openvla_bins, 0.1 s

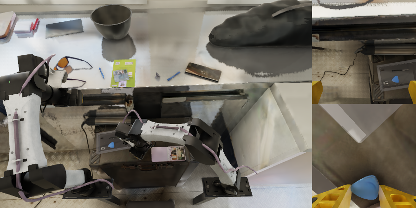R -67 233 848, -1 56 83, 54 -70 48, 29. L -356 -17 679, -3 13 99, 100 -1 3, 94. Camera 859, 1 -56 -83

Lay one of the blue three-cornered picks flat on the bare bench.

128 128 128 128 128 128 51 128 128 128 128 128 128 255
